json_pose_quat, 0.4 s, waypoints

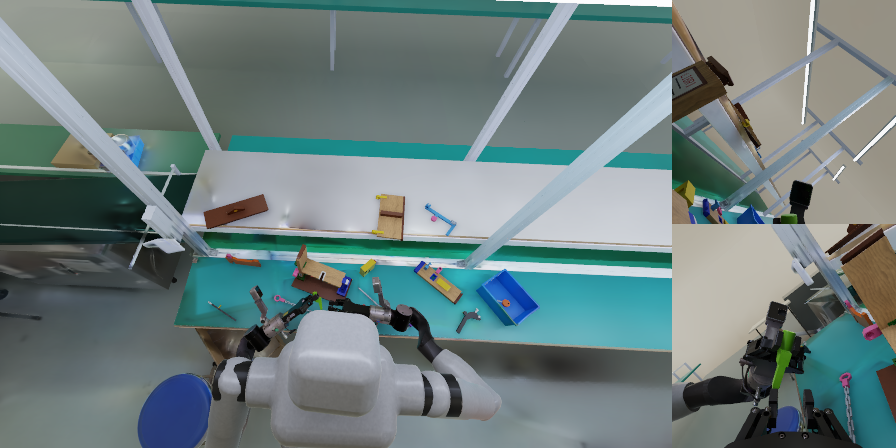R 248 18 165, 10 99 8, 79 -3 -61, 24. L 269 84 197, 55 -76 33, -57 -5 82, 15. Camera 12 8 1196, 49 1 -87, 6 -100 2
{"right": {"position": [0.248, 0.018, 0.165], "rotation": [0.643, -0.623, -0.268, -0.354], "gripper": 0.024}, "left": {"position": [0.269, 0.084, 0.197], "rotation": [0.687, 0.577, 0.032, 0.441], "gripper": 0.015}}

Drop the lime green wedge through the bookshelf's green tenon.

{"right": {"position": [0.230, 0.024, 0.165], "rotation": [0.721, -0.607, -0.084, -0.322]}, "left": {"rotation": [0.686, 0.577, 0.031, 0.441], "gripper": 0.000}}
